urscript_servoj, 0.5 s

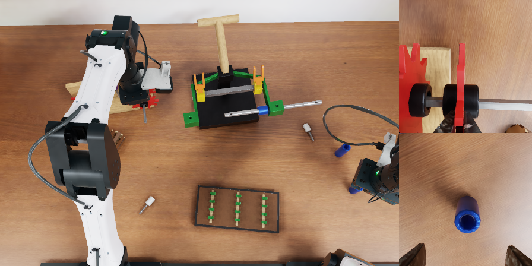R joints -26 74 48 -55 0 1, 207 -345 88, 13 -6 -99, -44 -90 0, 50. L joints -3 127 113 -74 4 77, 442 211 99, 4 -7 -100, -99 -16 -3, 4. Camera 25 41 881, 37 2 -93, 0 -100 -2
servoj([-0.4526, 1.2993, 0.8293, -0.9636, -0.0037, 0.0105]) # right
rq_move(116) # right
servoj([-0.0593, 2.2185, 1.9789, -1.2860, 0.0621, 1.3398]) # left
rq_move(244) # left

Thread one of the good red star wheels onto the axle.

rq_move(115) # right
servoj([-0.0706, 2.1481, 1.8789, -1.2552, 0.0597, 1.3283]) # left
rq_move(255) # left
